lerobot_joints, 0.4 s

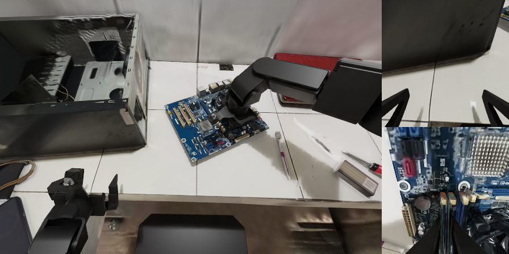R joints -61 25 85 -72 -35 65 55, 539 -122 56, -2 1 -100, 88 47 -2, 13. L joints -41 -10 5 123 2 3 -24, 337 275 85, 85 10 -51, 1 -99 -17, 99. Torso joints 20. Base. Camera 217 22 554, 52 0 -85, 2 -100 2
{"right_j1.pos": -61.1, "right_j2.pos": 25.2, "right_j3.pos": 84.6, "right_j4.pos": -72.3, "right_j5.pos": -35.3, "right_j6.pos": 65.4, "right_j7.pos": 54.7, "right_grip.pos": 13, "left_j1.pos": -41.0, "left_j2.pos": -9.9, "left_j3.pos": 5.2, "left_j4.pos": 123.1, "left_j5.pos": 1.5, "left_j6.pos": 2.9, "left_j7.pos": -24.1, "left_grip.pos": 99, "t1.pos": 20.0, "forward.pos": 0.0, "left.pos": 0.0, "turn_left.pos": 0.0}

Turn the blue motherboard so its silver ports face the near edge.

{"right_j1.pos": -63.4, "right_j2.pos": 24.1, "right_j3.pos": 84.5, "right_j4.pos": -71.2, "right_j5.pos": -3.3, "right_j6.pos": 76.6, "right_j7.pos": 23.6, "right_grip.pos": 0, "left_j1.pos": -41.0, "left_j2.pos": -9.9, "left_j3.pos": 5.2, "left_j4.pos": 123.1, "left_j5.pos": 1.5, "left_j6.pos": 2.9, "left_j7.pos": -24.1, "left_grip.pos": 99, "t1.pos": 20.0, "forward.pos": 0.0, "left.pos": 0.0, "turn_left.pos": 0.0}
